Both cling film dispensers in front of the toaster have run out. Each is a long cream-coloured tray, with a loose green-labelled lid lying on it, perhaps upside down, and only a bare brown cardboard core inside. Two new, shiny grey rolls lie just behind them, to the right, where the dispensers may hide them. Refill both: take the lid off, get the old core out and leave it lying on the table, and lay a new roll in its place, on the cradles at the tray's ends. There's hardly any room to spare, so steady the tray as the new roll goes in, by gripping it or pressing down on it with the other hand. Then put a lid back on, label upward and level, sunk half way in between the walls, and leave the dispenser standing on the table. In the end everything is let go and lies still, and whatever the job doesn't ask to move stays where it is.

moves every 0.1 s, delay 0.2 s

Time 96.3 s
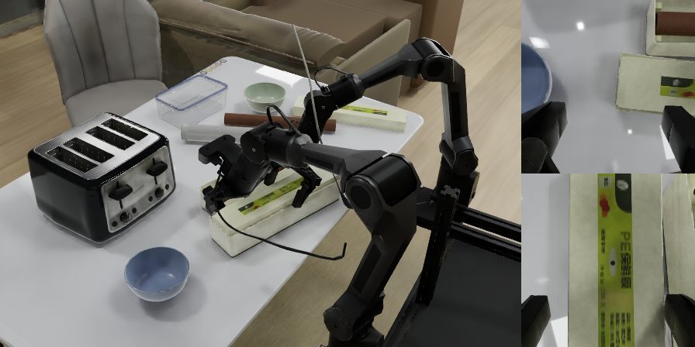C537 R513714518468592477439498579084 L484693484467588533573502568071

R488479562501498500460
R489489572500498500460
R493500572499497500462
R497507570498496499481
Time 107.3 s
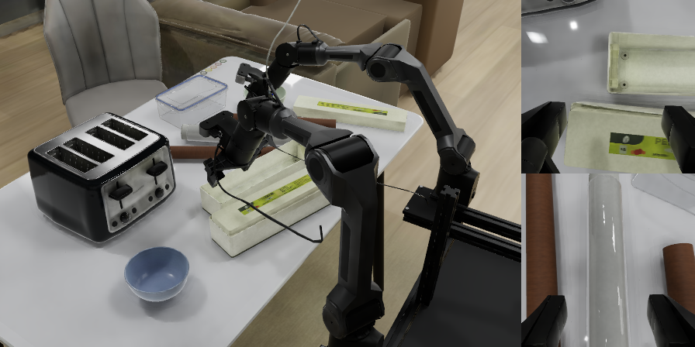C537 R488712602445583505514503599058 L483695510469590532574501567071

R493474502505500507500 L500489502502501503500
R492474502505501507500 L500489502502501503500
R492474502505501507500 L500489502502501503500
R492473502505501507500 L499489502502501503500
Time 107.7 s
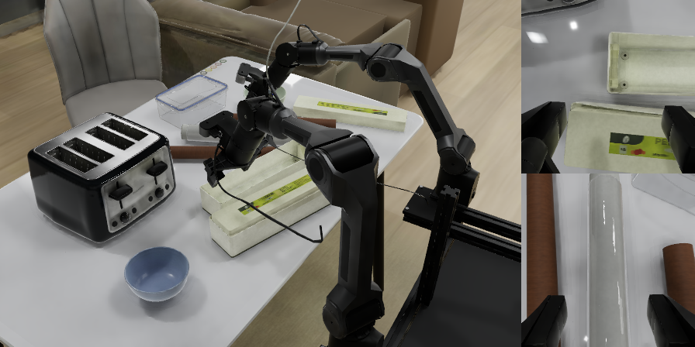C537 R488712602445583505514503599058 L483695510469590532574501567071

R493473503505500507500 L499491501
R493474503505500507500 L499494500
R493473502505500507500 L500496500
R493473502504501507500 L500496500
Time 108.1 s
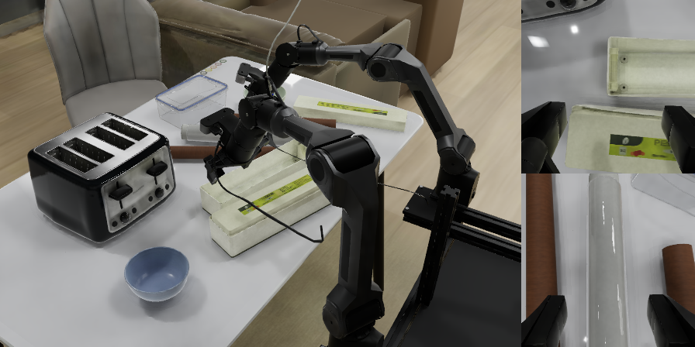C537 R488712602445583505514503599058 L482693510468589533575502566071

R492473502504501507500 L500496500
R492473502505501507500 L500497500
R492473502505500507500 L500497500
R492473502504500507500 L500496500
R493473503505501507500 L500497500
R493473502505501507500 L500496500
R492474502504501507500 L500497500
R493474503505500506500 L500497500
R500500500500500500500 L500500500
hold
R499496500
R497491500
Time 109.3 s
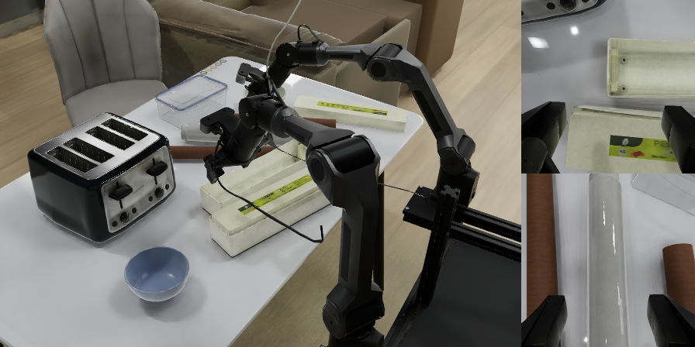C537 R488714602446584504514504599058 L482693511467588534575502566071

R496487501503500503500
R496485502503500503500
R496485502503500503500
R496485502503500504500
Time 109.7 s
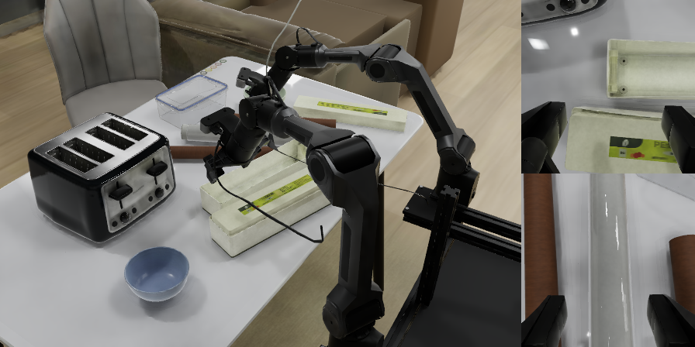C537 R489715601447585503514505599058 L482693511467588534575502566071

R495485502503500504500
R495485502503500504500
R495484502503500504500
R495484502503500504500
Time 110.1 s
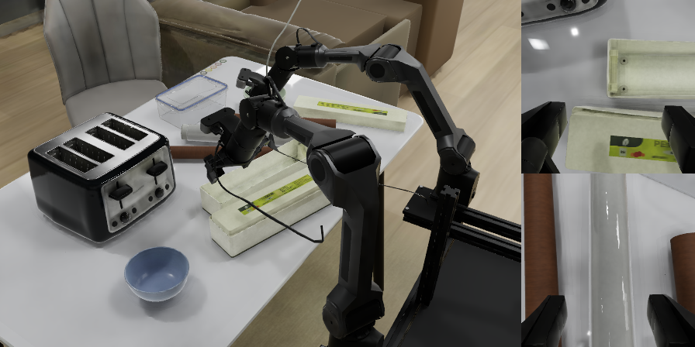C537 R489716601447585503514505599058 L482693511467588534575502566071

R495484502503500504500
R495484502503500504500
R495484502503500504500
R495485502503500504500
R495486502503500503500
R496487502503500503500
R496488502502500503500
R497490502502500503500
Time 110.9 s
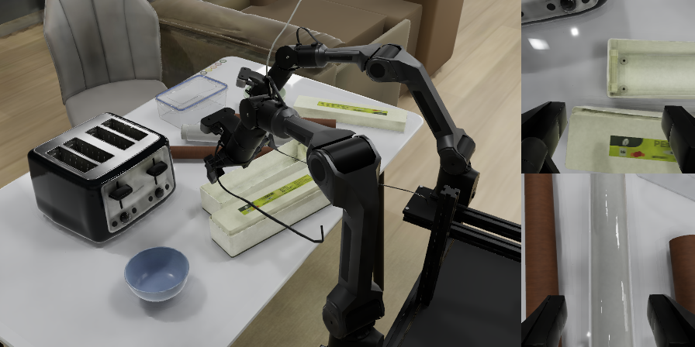C537 R489715601446584503514505599058 L482693511467588534575502566071

R497490502502500502500
R497490501502500502500
R497490501502500502500
R497491501
R497491501
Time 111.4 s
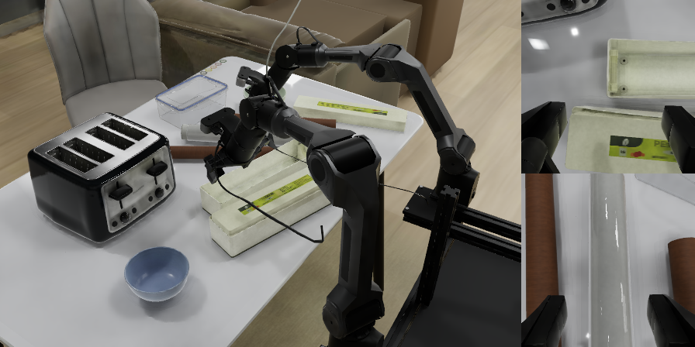C537 R488714601446584504514504599058 L482693511467588534575502566071

R498491502
R498491502
R498491501
R498491501
R494500501502500501500
R487516501504501498500
R484524502505501497500
R488521502504501497500
R493511501
R495499502
R496494503
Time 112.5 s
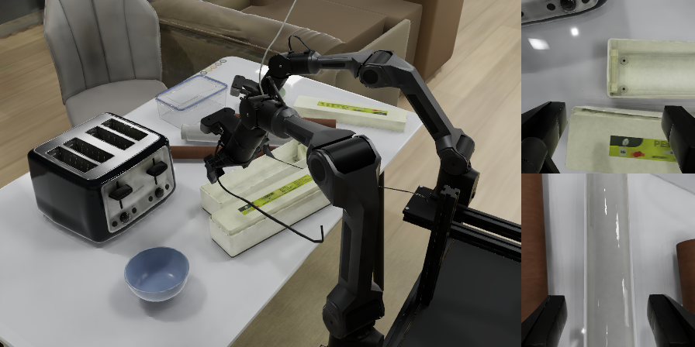C537 R486722601450586506514502599058 L482693511467588534575502566071

R497494504
R497495503
R497495503
R497495503
R497495503
R497495503
R497495503
R497495503
R497495503
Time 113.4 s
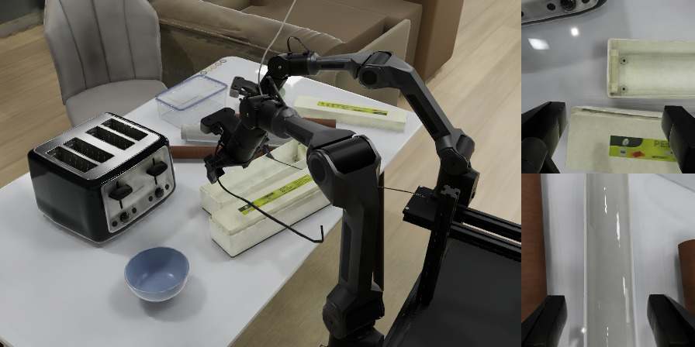C537 R485722601450586506514501599058 L482693511467588534575502566071

R497496502
R497496502
R498497502
R498496501
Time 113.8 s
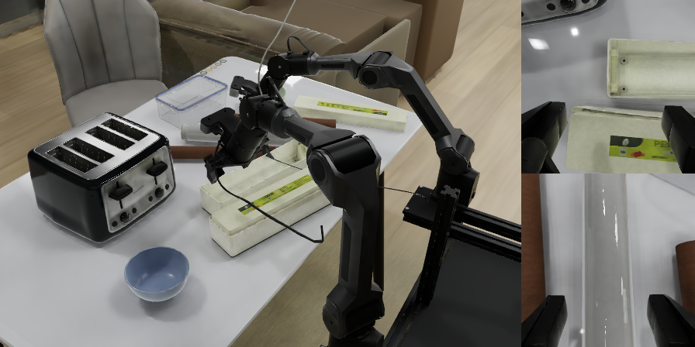C537 R485721602449586507514501599058 L482693511467588534575502566071

R498497501
R498497502
R498497502
R498497501
R498497501
R498497502
R498497502
R498497501
R497505502 L504506509497499497500
R496513503 L509512517495499495500
R497517502 L512517523493498494500
R499520501 L514520523492498493500
R499515500 L513520520493498493500
R499510500 L512520517493498494500
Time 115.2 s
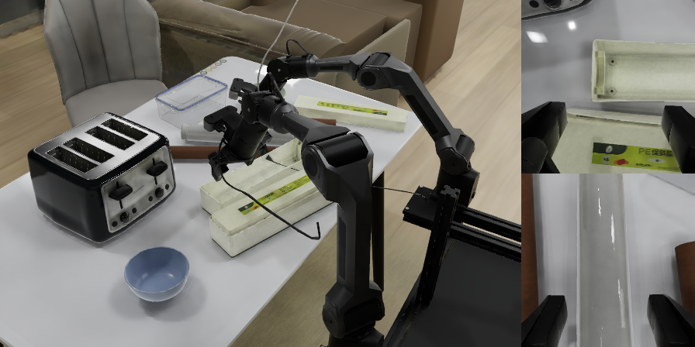C537 R485725603449586508515500599058 L486697518471591530574501567071

R499505499 L508520510494498496500
R500503498 L505520504496499497500
R500502498 L502513499497499498500
R499501499 L500506497
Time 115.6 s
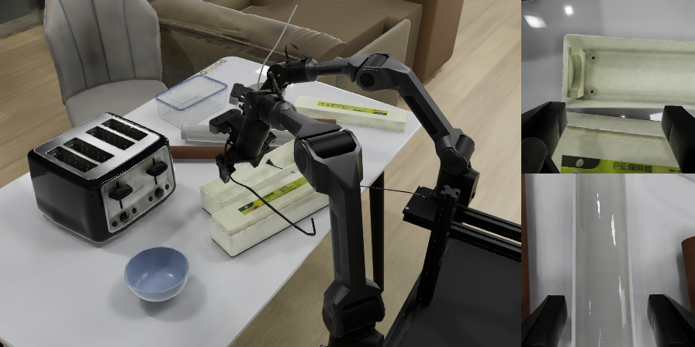C537 R485728603449586508515500599058 L489704523475594525573501568071

R498499499 L501502497
R498499499 L501501497
R498499499 L501501497
R498499499 L501501497
R498499499 L500501497
R498499499 L501501497
R499499499 L501501497
L501501497
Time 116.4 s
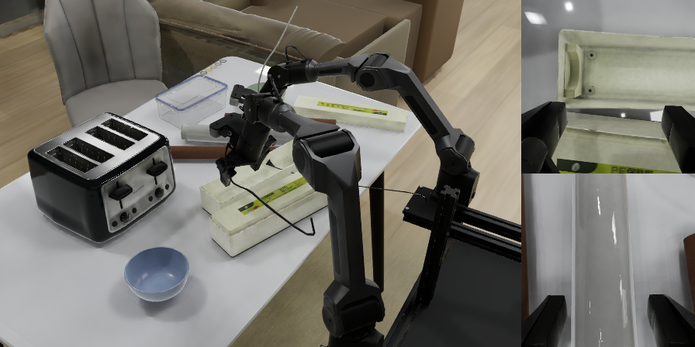C537 R485728603449586508515500599058 L489705524475594525573501568071

L500501497
L500501497
L500501497
R500499499500500500468 L501501497
R500499499500500500468 L501501497
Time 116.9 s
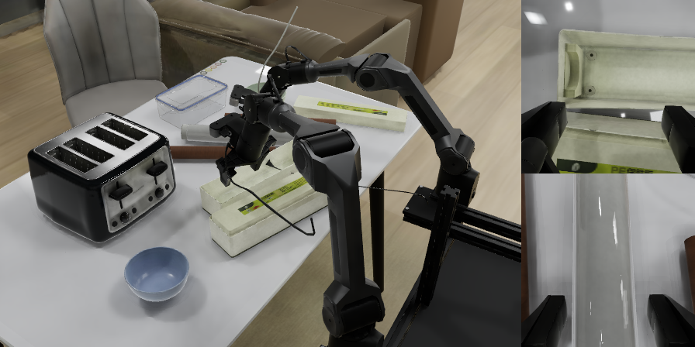C537 R485728602449586508515500599058 L489705524475594525573501568071

R500499500500500500483 L500501497
R500498500500500500485 L501501497
R500498500500500500485 L501501497
R500498501500500500485 L501501497
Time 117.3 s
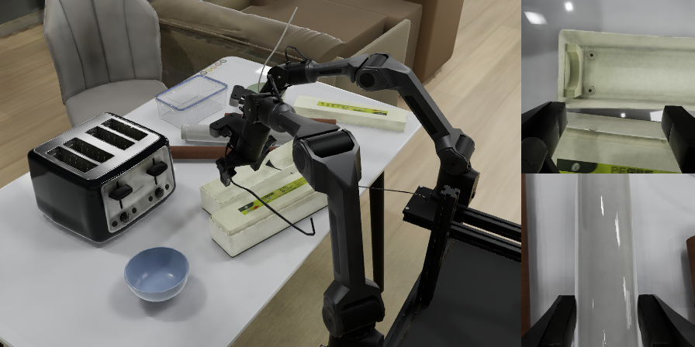C537 R485729602449586508514500599042 L489705523476594525573501568071

L501501497
L500501497
L500501497
L500501497
L500501498
L501501498
L501501498
L500501498
L500501498
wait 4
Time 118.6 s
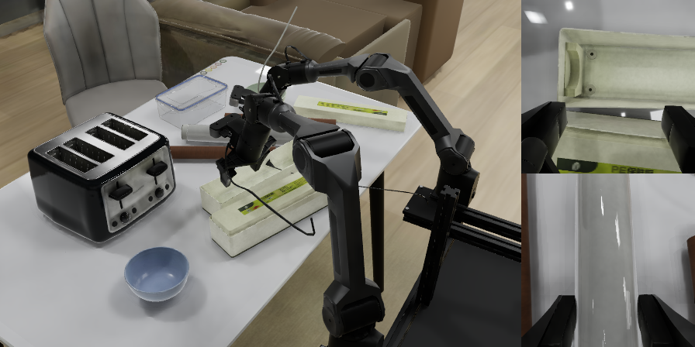C537 R485728602449586507514500599042 L489705523476594524573501568071

R500487500 L501501497500499499500
R500474500 L502502496500498499500
R504455501500498503490 L502501498
R508440502501496505490 L502498500
R521433494502491505490 L500496501
R533434488502488505490 L500496501
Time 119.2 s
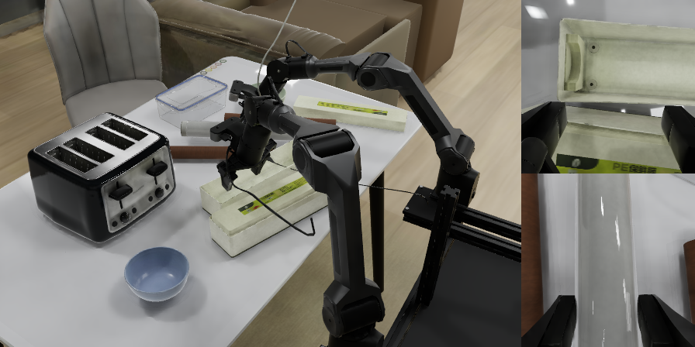C537 R485720601449586505511501599042 L489707522477595522572501569071

R532453467501479501490 L500495501
R525473448501471497490 L500495501
R511491435500466495490 L500495502
R502501428500463494490 L500496502
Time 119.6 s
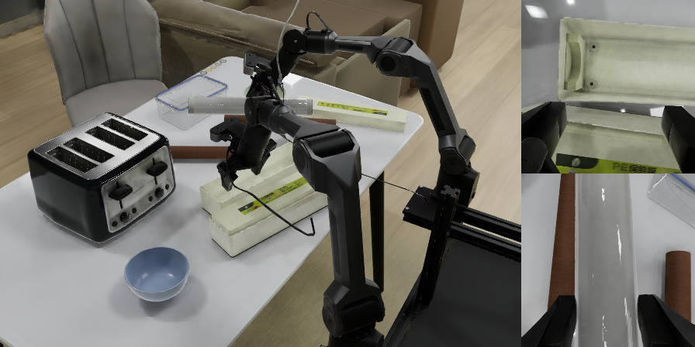C537 R494700595446584498492498600042 L489707522477595522572501569071

R500504425499463495490 L500496501
R501503425499463496490 L500496501
R509510430498470496490 L500496501
R516516435497476496490 L500495502
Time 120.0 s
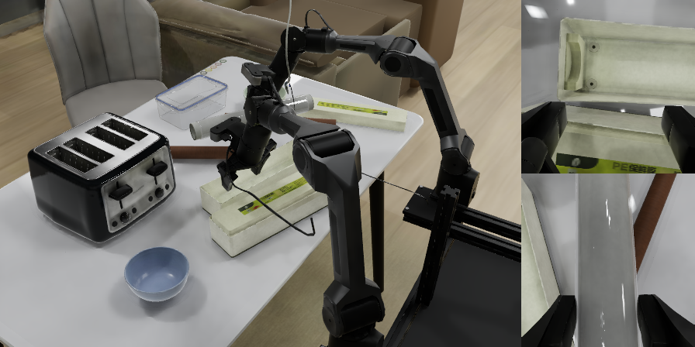C537 R495699572454586479452496588042 L489707522477595522572501570071

R522520445497486496490 L500495502
R524520453497493497490 L500496502
R515513470497498499490 L500496502
R508507484497500499490 L500496502
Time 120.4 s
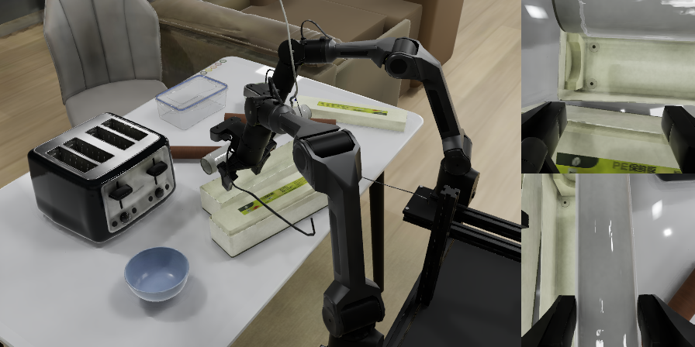C537 R500703555463588471435498576042 L489707522477595522572501570071

R503504491497500499490 L500497502
R503505494497500499490 L500498502
R503506495497500498490 L500498501
R504506495497500498490 L500498502
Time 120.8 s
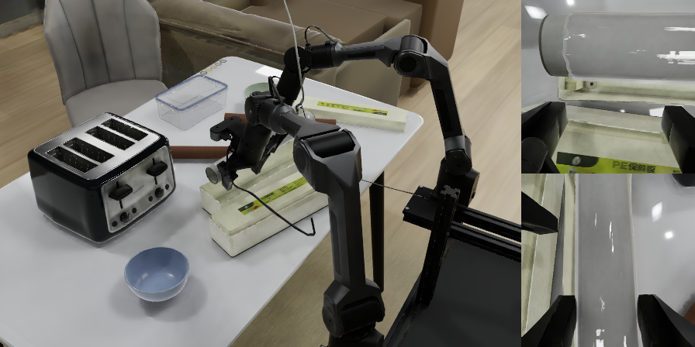C537 R502704551462588471434497575042 L489706522476594523572501570071

R503506495496500498490 L500499502
R503506495496500497490 L500499501
R503506494496500497490
R503506494497500497490
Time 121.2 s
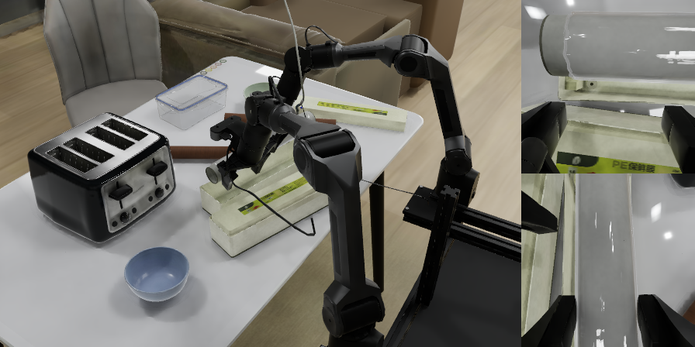C537 R502704551462588471434496575042 L489706522476594523572501570071

R503506494497500497490
R503506495496500497490
R503506495496500497490
R506509494497501496490 L499510502501501500500
R508513493496501495490 L499519503502501500500
R508513493496501495490 L499526502
R507512494497502495490 L499529502
R506510494497502496490 L499525501
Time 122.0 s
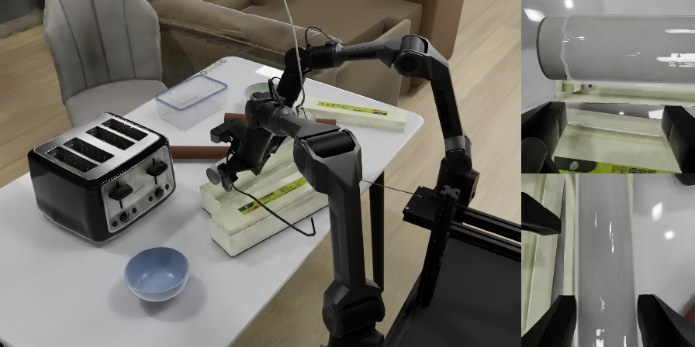C537 R502705551463588470434497575042 L489708522476594525572500569071

R506510494497502496490 L499521501
R506510494498501496490 L499517501
R506510494498501496490 L499515500
R506511494498501496490 L500515499
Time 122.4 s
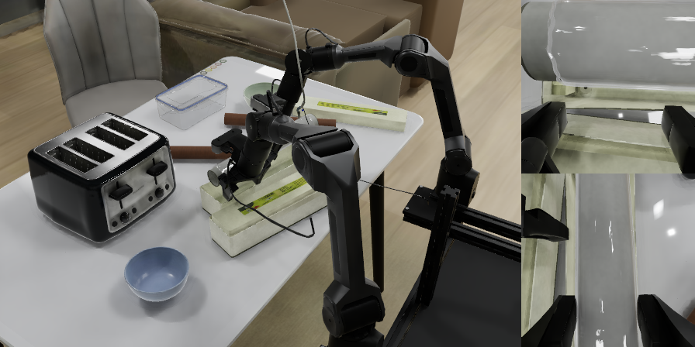C537 R503706551463588470435499576042 L489715523476594526572499569071

R507511494498501496490 L500515499
R506516495498501496490 L500511499
R505520495498501496490 L500509498
R505524495499501496490 L501509498
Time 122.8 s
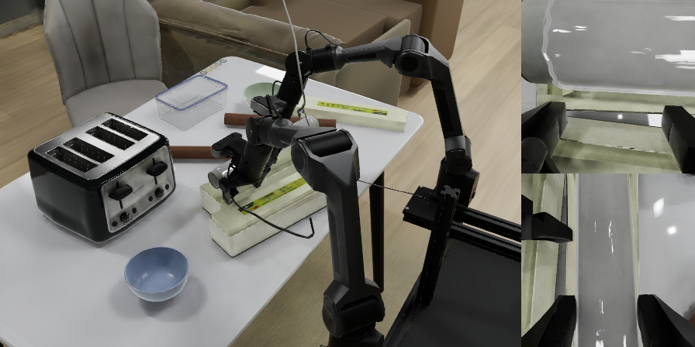C537 R503707550464589471436499577042 L489717523476593527572499569071

R505526495499500495490 L501509497
R503520496498500496490 L501509497
R501514497498500497490 L501509498
R502513497498500497490 L501508498
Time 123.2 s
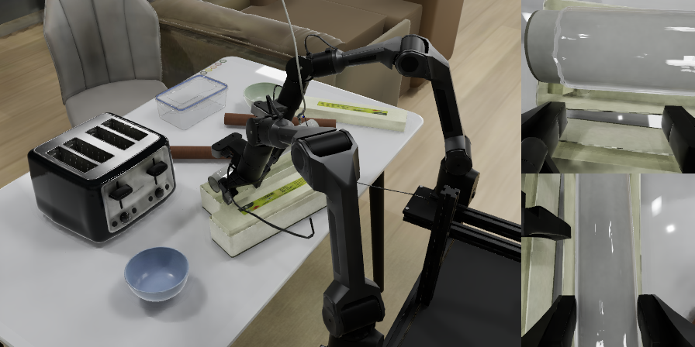C537 R503710550463589472437498578042 L489717523476593527573499569071

R503513496498500497490 L501508498
R504513496498499496490 L501509497
R504513496498499496490 L501509497
R505513495497499496490 L501509498
